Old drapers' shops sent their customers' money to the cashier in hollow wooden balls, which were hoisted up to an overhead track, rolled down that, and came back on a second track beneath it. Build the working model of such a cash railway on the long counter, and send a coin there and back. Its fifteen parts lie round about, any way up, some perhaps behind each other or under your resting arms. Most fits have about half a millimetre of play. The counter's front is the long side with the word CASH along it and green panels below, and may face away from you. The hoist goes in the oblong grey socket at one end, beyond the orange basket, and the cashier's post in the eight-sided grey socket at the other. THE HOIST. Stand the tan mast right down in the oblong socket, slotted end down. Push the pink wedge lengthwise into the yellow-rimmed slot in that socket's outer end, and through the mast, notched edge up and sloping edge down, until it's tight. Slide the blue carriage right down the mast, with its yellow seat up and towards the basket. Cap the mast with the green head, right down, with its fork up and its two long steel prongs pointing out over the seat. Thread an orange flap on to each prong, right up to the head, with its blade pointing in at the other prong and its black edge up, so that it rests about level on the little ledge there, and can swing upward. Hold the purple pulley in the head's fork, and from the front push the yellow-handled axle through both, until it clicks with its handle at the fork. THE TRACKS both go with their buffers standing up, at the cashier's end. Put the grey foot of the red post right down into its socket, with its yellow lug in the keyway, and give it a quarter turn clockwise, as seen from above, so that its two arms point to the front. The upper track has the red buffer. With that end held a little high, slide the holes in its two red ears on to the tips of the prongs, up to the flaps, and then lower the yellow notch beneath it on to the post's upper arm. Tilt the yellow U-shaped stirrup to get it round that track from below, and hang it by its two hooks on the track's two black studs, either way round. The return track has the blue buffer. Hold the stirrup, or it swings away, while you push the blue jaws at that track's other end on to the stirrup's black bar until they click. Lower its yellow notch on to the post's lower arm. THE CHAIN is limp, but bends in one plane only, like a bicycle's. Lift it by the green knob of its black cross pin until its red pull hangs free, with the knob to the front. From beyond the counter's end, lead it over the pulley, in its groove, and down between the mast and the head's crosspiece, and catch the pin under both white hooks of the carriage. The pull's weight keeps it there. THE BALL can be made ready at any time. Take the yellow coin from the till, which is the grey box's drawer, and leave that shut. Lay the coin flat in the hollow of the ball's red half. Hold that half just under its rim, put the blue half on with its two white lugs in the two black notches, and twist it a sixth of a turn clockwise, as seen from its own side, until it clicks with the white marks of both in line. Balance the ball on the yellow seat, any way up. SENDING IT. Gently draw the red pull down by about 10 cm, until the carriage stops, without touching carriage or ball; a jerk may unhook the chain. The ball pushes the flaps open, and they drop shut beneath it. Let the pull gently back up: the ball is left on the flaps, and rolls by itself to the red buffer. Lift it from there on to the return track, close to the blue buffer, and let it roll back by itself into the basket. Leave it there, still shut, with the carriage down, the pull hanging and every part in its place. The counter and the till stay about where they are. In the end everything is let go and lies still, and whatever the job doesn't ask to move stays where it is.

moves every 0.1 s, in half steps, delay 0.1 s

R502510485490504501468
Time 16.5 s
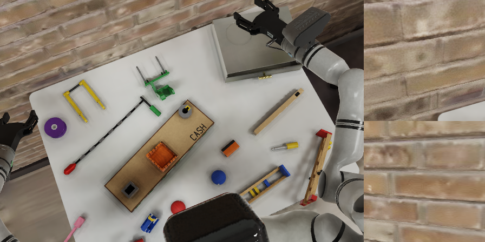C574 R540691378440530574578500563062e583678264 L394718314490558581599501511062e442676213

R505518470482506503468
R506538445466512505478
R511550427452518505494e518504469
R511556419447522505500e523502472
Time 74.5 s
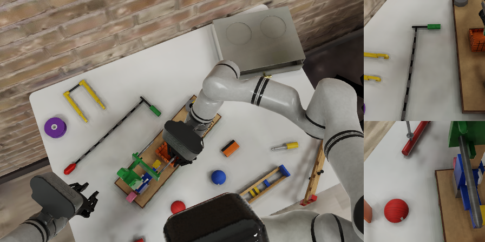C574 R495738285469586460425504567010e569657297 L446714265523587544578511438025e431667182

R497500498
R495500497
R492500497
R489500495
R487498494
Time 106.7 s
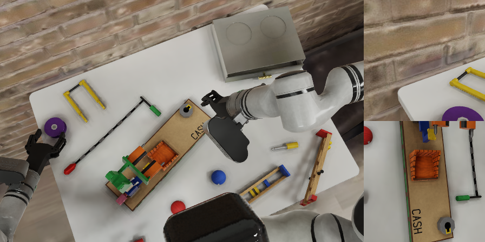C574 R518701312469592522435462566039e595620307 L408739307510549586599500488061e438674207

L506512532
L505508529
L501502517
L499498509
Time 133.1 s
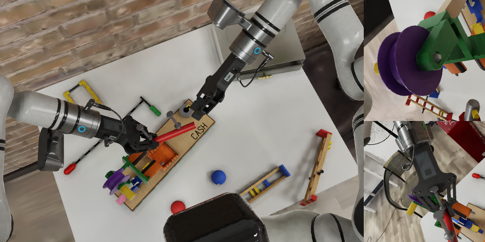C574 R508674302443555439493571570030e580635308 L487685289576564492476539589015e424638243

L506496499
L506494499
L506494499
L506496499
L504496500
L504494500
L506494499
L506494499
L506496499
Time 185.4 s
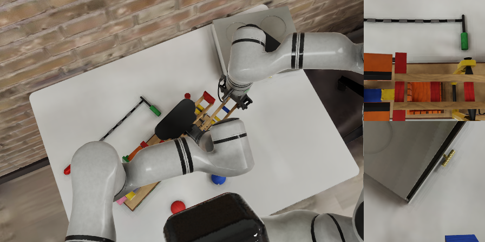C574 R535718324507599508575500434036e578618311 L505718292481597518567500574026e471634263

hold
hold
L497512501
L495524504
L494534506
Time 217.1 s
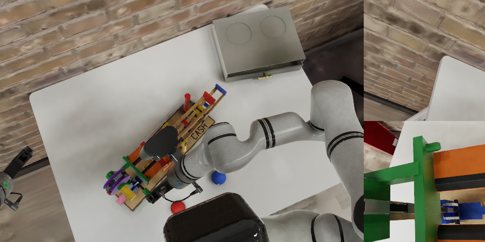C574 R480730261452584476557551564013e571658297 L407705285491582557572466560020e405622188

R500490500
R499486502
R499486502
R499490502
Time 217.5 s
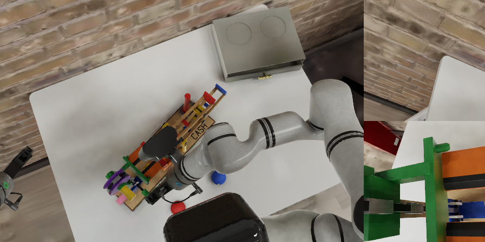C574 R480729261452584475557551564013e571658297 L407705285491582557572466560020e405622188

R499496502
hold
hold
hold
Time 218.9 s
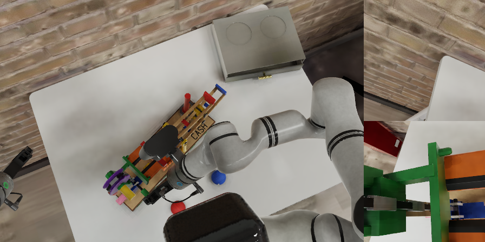C574 R481726261452584476557551564026e572657298 L407705285491582557572466560020e405622188

R531454515498504496531
R532462509490522486521
R531472500482540479506
R528482489478552474500
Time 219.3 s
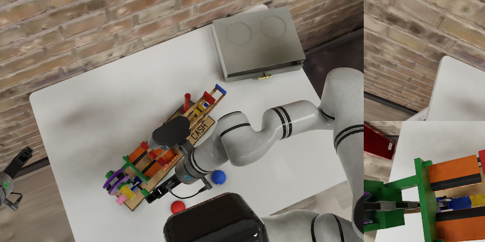C574 R488717263455586477571550549056e573653300 L407705285491582557572466560020e405622188

R523486486475560472500
R518490483475562472500
R515496481476562471500
R512504477478562472500
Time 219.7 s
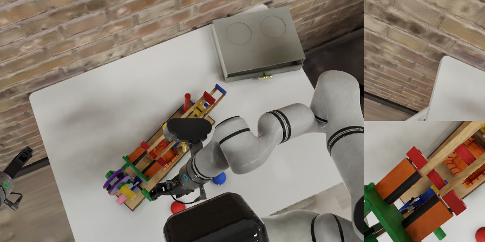C574 R492715261462590479592540505056e569655299 L407705285491582557572466560020e405622188

R511508476479564473500
R509518475483566475500
R506526475484566473500
R507544471486564474500e467516477
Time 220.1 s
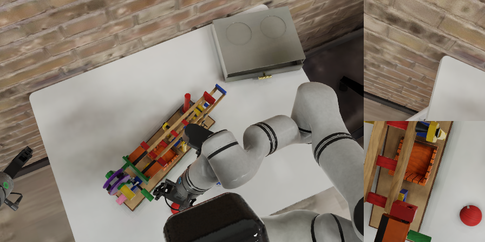C574 R494718257471594483587518454056e561659295 L407705285491582557572466560020e405622188

R505558470487564475500e474516477
R501554477491544485500
R497546482494526491500
R499526490498514496500e497500498
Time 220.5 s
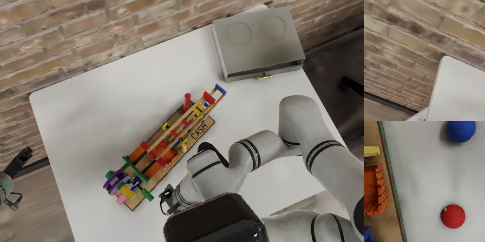C574 R495728253479597485564502423056e556662290 L407705285491582557572466560020e405622188

R499508494e496492507
hold
hold
hold
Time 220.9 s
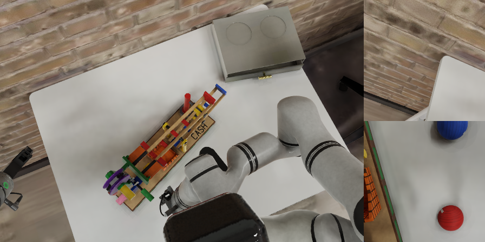C574 R494730252479597485561500421056e557663290 L407705285491582557572466560020e405622188

R508510505
R516520512
R524528518
R526530519e532488520
R516532512e518488516
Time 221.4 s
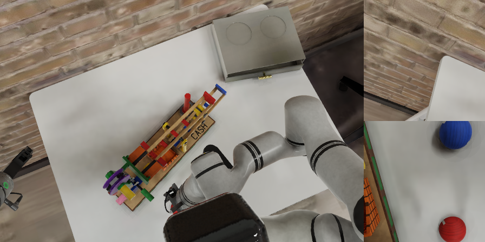C574 R498735254479597485561501421056e560663291 L407705285491582557572466560020e405622188

R503530507
R495530497
R494530491
R494526491
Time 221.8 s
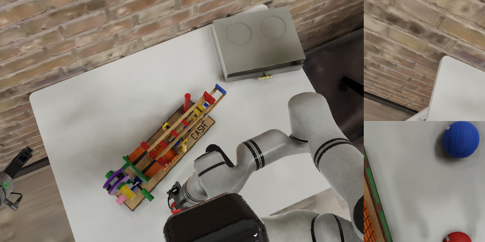C574 R498741256479597485561501421056e563662292 L407705285491582557572466560020e405622188

R495522492e491494504
R497516493e489488510
R498508499
R500504500500500500460
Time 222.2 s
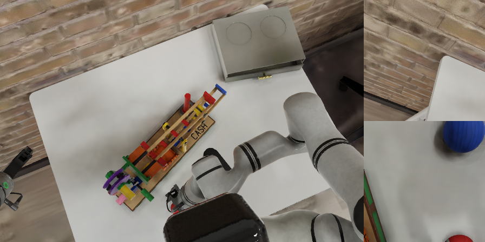C574 R497745254479597485561501421056e561662292 L407705285491582557572466560020e405622188

R501502498500500500460
R501500498500500500460
R500500500500500500461
R500500500498500499461
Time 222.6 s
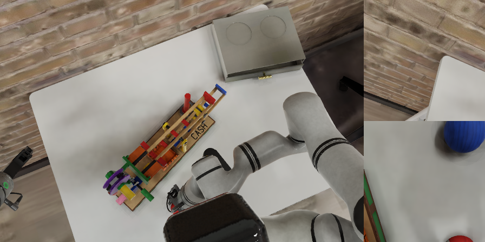C574 R497745254479597485561501421040e561662292 L407705285491582557572466560020e405622188

R501500498498500499461
hold
hold
hold
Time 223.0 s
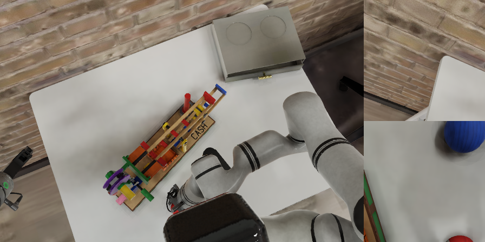C574 R497745254479597484561500421040e561662292 L407705285491582557572466560020e405621188

hold
R500484500 L506486499499498497537
R500466500 L513470499499496494537
R498454506502490504490 L533438500496488483525
R502450508503482507490 L549416498494478472507
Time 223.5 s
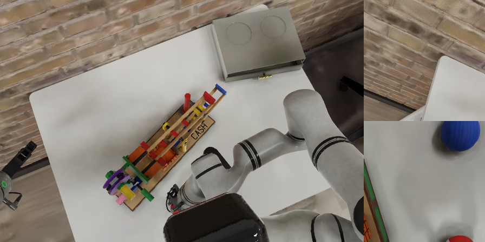C574 R497741254479596484562500422040e561660294 L409700285493583556569464563053e405618189

R503446518506460516490 L563414505490474463500
R502442523509440523490e530438550 L572426503486470458500
R501440529512436526490e537430550 L585436509483470452500
R501438529512434529490 L593446514483474449500e496500552
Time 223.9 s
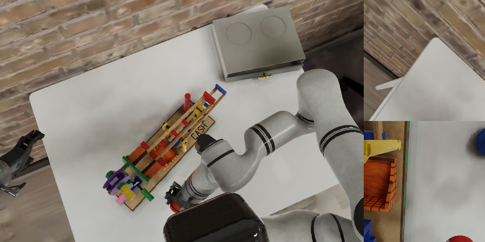C574 R498729256473594480584513448040e565651301 L422684286506587549542453578057e405609194

R501438529514434530490 L604456511477478447500e496514566
R501438529516436531490 L613464505470484446500
R501440524517438532490 L617464494461490449500
R501442524517440532490 L618464485454494449500
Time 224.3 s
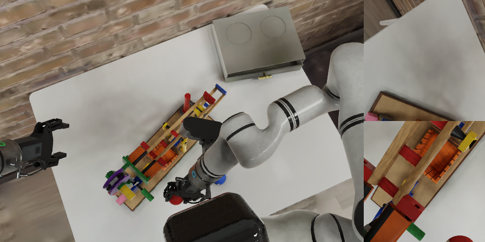C574 R498717260464589473593537498040e575639307 L442676287531588535510460591057e405610207

R501444524520444532490 L620462472448496455500
R501446524520448532490 L617466461441494458500
R503446521520448532490 L616476455445492460500
R502446523520450532490 L613488453448490462500
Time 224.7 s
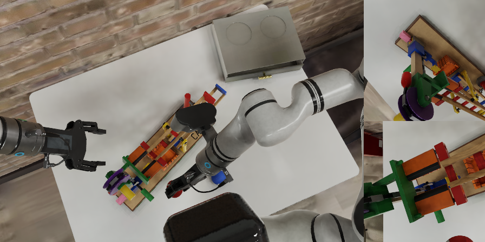C574 R498705264455584468572555543040e584630308 L464669281557582505495498600057e409612225

R502446523522450533490 L603510461456488465500
R503446521522452536490 L600526473465488469500
R503446521525454535490e544506483 L572530484475490479500
R505446522525454535490 L549522493486496489500
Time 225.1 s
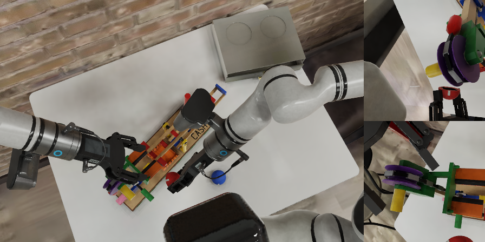C574 R498693268447577464532558575040e593627306 L483672274574566490488528595057e411620232

R505458515519464526490 L524510499494498494500
R505470510511478516490 L511504498e502516501
R502484504506490509490
R501496503 L499504497
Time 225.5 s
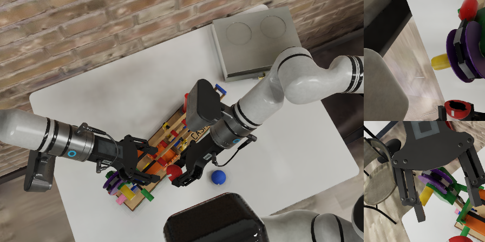C574 R498685271443572460504550586040e598628304 L488674274577563488488532594057e412624233

L499502497
hold
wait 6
L511510498
L524520496503500499500
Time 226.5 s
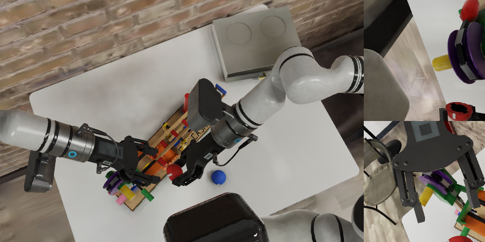C574 R499685271443572461504550587040e599628304 L489674274577563488488533594057e413625233

L534528495
L535532496501498498500
L534530495
L529526495
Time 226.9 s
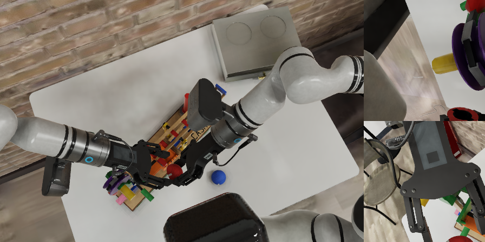C574 R498685271443572461504550587040e599628304 L495680273577563489488531594057e413629232

L525520497
L521516497
L511510498500500500460
L506504499500500500460
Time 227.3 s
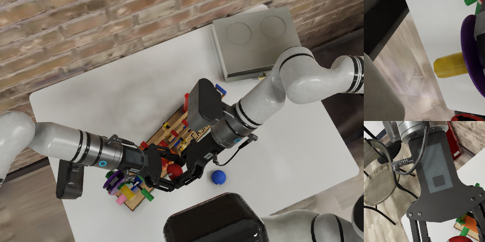C574 R499685271443572461504550587040e599628304 L499683272578562490488531594057e414631233

L503502499500500500460
L501502498500500500460
L501502498500500500460
hold
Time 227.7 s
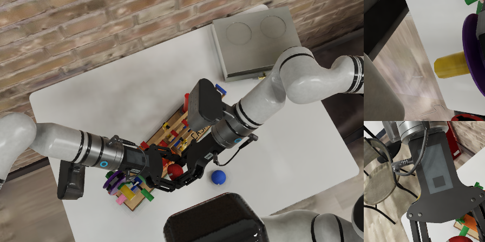C574 R499685271443572461504550587040e599628304 L500683272578562490487531594056e414632233

hold
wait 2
L500502500500500500514
L500502500500500500506
L500500500500500500506
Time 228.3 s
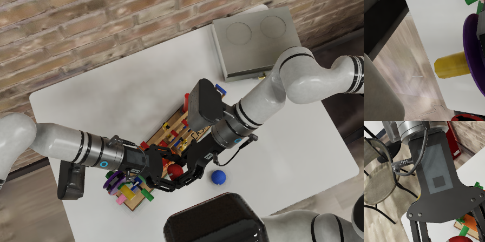C574 R498685271443572461504550587040e599628304 L500683272578562490487531594058e414632233

R507506500
R506506499
R503504499
R503502499
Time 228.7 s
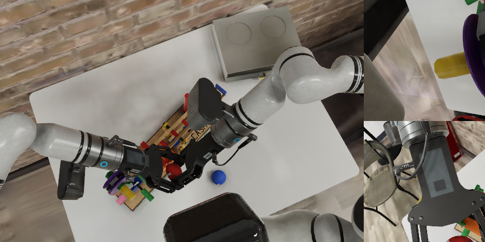C574 R498685271442572461504550587040e599628304 L500683272578562490487531594061e413631233

R504502498 L490492501
R504504498 L480484502
R503504499 L468470506
R503502499 L462464507
R503502499 L466468505
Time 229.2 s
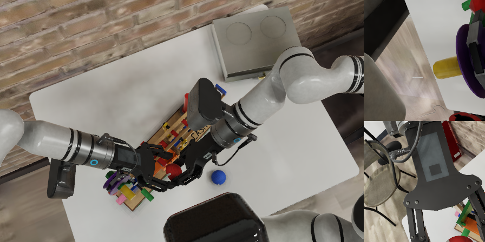C574 R498685271442572461504550587040e599628304 L495680273577563490487531594061e413629232

R503504499 L475474503
R506504499492506495490 L487484501
R506504499484512492490 L496490502
R507504497466524486490 L502494501
